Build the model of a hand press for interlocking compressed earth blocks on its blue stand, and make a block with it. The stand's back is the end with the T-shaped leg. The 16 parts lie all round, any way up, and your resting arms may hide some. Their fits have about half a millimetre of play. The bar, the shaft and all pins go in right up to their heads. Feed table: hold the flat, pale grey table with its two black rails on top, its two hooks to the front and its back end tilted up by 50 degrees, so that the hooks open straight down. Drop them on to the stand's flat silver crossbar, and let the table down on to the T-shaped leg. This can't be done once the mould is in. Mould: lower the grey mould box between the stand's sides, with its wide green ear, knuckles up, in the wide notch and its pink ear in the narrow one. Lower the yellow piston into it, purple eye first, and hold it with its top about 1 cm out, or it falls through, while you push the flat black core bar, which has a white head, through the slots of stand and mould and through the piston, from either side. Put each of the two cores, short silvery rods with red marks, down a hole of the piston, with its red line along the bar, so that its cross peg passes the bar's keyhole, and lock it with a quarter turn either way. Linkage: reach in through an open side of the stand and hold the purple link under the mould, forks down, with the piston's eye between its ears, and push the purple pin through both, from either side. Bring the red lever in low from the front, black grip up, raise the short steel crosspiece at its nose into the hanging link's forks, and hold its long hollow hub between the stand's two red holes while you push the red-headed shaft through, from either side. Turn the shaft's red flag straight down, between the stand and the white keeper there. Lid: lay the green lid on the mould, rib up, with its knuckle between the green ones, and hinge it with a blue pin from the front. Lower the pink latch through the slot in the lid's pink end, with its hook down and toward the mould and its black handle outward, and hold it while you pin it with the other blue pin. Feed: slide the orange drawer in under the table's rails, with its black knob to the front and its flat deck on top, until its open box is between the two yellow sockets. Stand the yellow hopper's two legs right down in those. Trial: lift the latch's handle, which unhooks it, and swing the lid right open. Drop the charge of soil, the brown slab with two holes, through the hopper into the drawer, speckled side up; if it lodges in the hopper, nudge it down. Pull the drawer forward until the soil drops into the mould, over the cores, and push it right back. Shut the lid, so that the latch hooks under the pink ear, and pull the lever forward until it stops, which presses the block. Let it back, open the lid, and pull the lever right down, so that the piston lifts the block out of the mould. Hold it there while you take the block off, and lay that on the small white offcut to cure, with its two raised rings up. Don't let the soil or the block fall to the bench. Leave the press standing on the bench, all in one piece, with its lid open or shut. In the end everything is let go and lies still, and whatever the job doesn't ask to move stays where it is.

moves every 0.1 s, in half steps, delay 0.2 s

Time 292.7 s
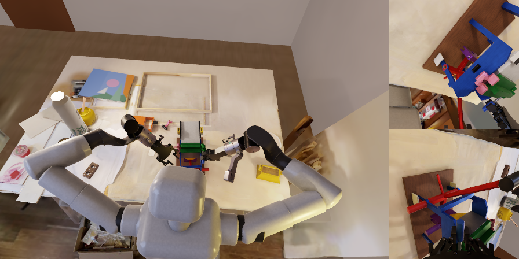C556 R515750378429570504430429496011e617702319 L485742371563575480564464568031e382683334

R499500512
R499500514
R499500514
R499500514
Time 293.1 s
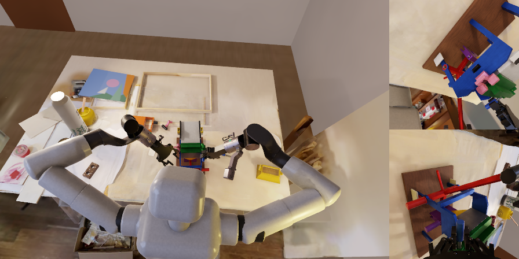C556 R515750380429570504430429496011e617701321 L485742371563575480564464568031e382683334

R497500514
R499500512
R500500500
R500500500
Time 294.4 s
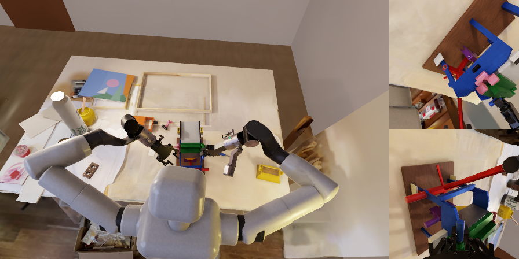C556 R515750384429571503429429496011e615701324 L485742371563575480564464568031e382683334

R498500504
R500500500500500500490
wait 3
R500500500500500500521
R500500500500500500521
R500500500500500500518
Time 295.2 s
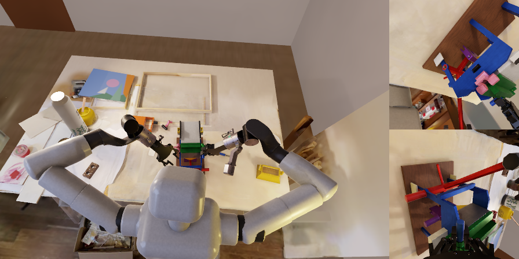C556 R515750384429571502429429496012e615700325 L485742371563575480564464568031e382683334

hold
hold
hold
hold
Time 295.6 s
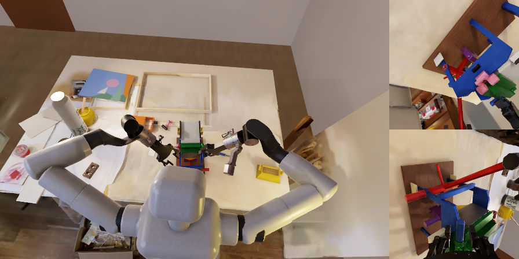C556 R515750384429571502429429496031e615700324 L485742371563575480564464568031e382683334

R502498500
R506494499
R516484501
R524476502
R532468503
R538462501
R532468503
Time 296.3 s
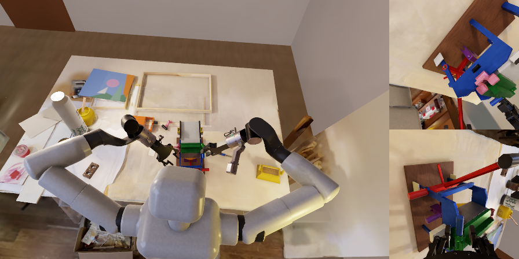C556 R518747384429571501429429496031e615700323 L485742371563575480564464568031e382683334

R522478504
R512490501
R506496501
hold
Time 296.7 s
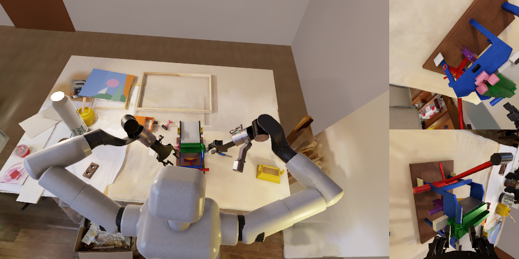C556 R523742384429571502429429496031e617699320 L485742371563575480564464568031e382683334

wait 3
L500496520498490500500e502498502
L498490570488464501500e511492509
L488482634478434502500e520484518
L472482673474418502500e528480526
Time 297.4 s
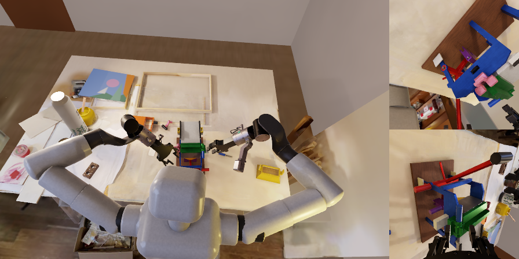C556 R524742384429571502429429496031e617699319 L485741372564575481563464569031e382683334

L454484675474416504500e530480525
L447488647476428504500e528484524
L460492594484454503500e520490516
L482498540494480501500e509496507
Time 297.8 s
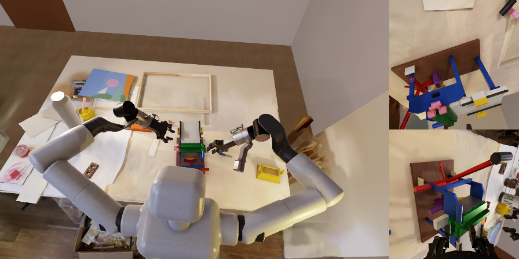C556 R524742384429571502429429496031e617699319 L479737406567574505512482598031e387680339

L495500509
hold
hold
hold
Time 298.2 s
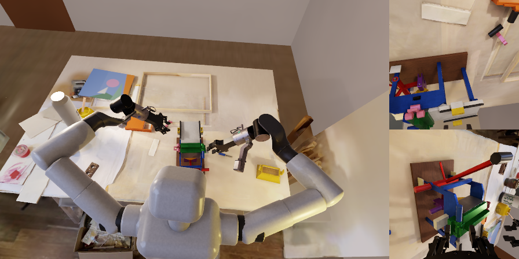C556 R524742384429571502429429496031e617699319 L475737414565575511498487599031e389678341

hold
L500508518496492500500e509498509
L496530563490472503500e527500532
L484566614483448510500e552506560
L473602639477434516500e572518580
L464630638474430524500e587534591
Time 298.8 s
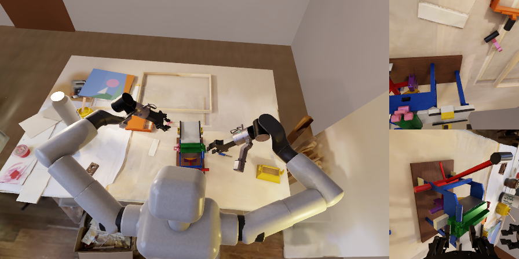C556 R524742384429571502429429496031e617699319 L475740423563576517484491598031e393679345

L460646612472432529500e592548588
L467642575474442528500e589556576
L476618540478458526500e573552556
L486578517486476517500e547538534
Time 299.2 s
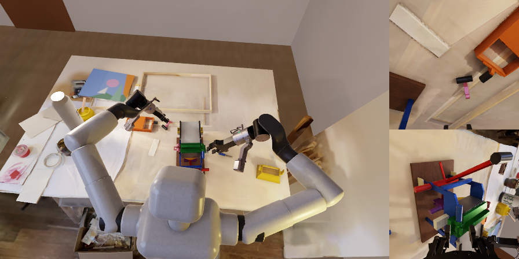C556 R524742384429571502429429496031e617699319 L467764448538588528439501580031e408685360

L497534506495492507500e521518514
L502506502
hold
hold
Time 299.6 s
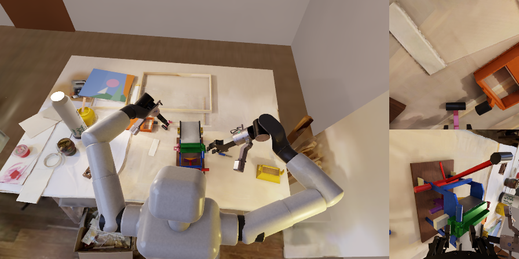C556 R524742384429571502429429496031e617699319 L464778451525594525428500570031e417691366

hold
L502506504
L504512504
L507524505
L509530507e499534510
L509530507e497536510
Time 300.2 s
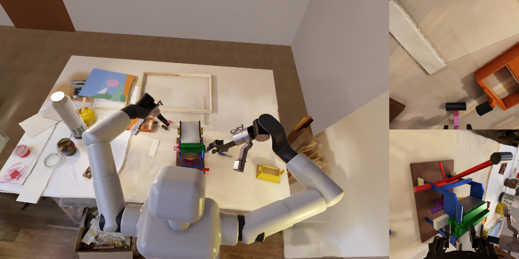C556 R524742384429571502429429496031e617699319 L465779452525594525428500570031e417692367

L511530505
L505528506
L507526505
L509524507
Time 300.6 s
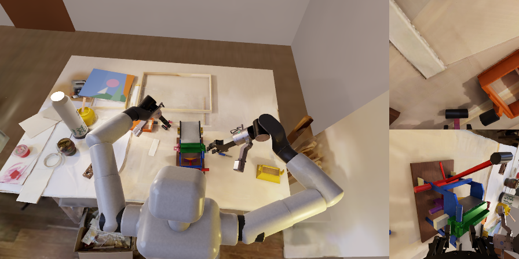C556 R524742384429571502429429496031e617699319 L466784453525594525428500570031e418698369

L509526507
L507520505500502500489
L504514504500500500489
L500506502500500500492e496512500
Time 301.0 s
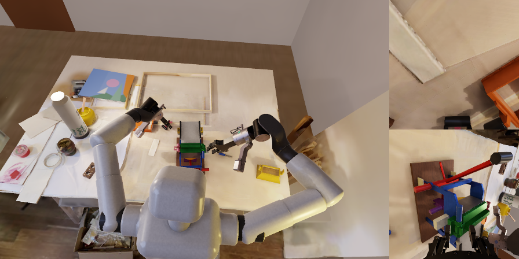C556 R524742384429571502429429496031e617699319 L468789454525594525428500570029e420701370

Le494510501
L500502500500500498480
L498502500500498500480
L498500500500498500489
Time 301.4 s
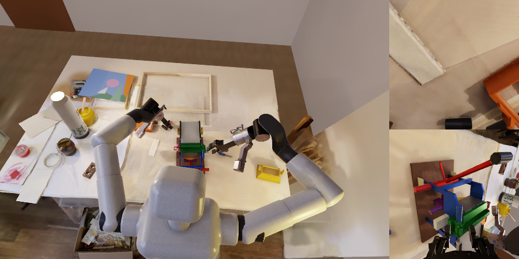C556 R524742384429571502429429496031e617699319 L468790455525594525429500570016e420702370

L500500498500500500492
L500502498500500500491
L500502498500500500491
L500498500
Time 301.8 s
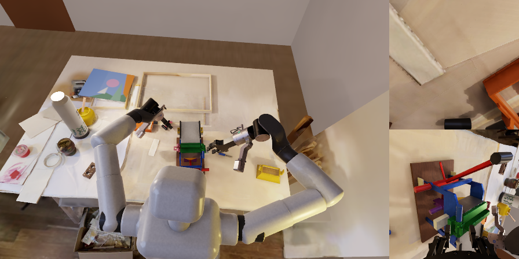C556 R524742384429571502429429496031e617699319 L468790455524594525428500570010e420703370

L500494498
L498478500
L498464500
L498442502
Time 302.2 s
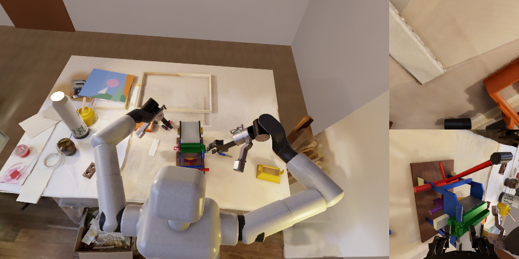C556 R524742384429571502429429496031e617699319 L468790455524594525429500570010e420702370

L498426500
L498410502
L498404504
L498410504
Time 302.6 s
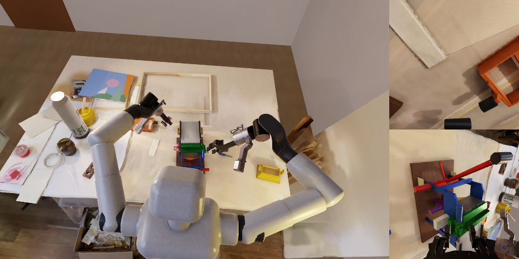C556 R524742384429571502429429496031e617699319 L468778454524594525428500570010e420696369

L498416504
L500440504
L498460504
L498484500
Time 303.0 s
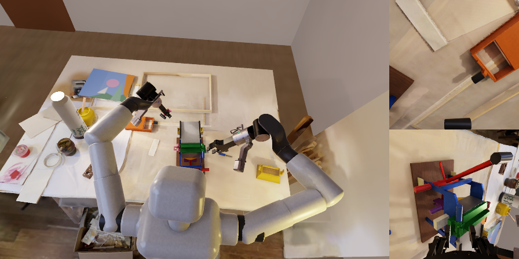C556 R524742384429571502429429496031e617699319 L468761454525594525429500570010e420689367

L498494502
hold
hold
hold
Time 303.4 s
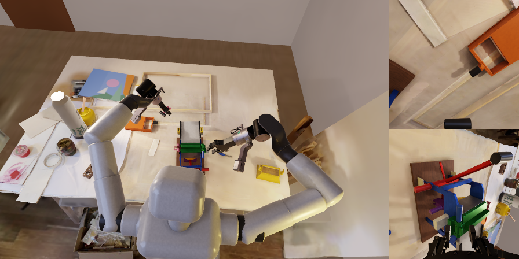C556 R524742384429571502429429496031e617699319 L468758455525594525429500570010e421687366

hold
L522482498506510503491e506488497
L581432491525534510491e521456484
L656372470546566518491e539416464
L699340436559586527491e551392445
L700350401561590531491e552392431
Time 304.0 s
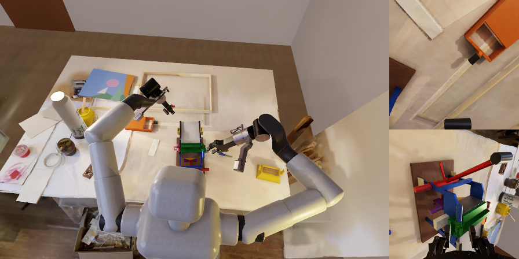C556 R524742384429571502429429496031e617699319 L478750454524592532441487580010e424682364

L665388389553578531491e544408430
L601438415534550523491e529440447
L543476460513522511491e514474475
L507494491
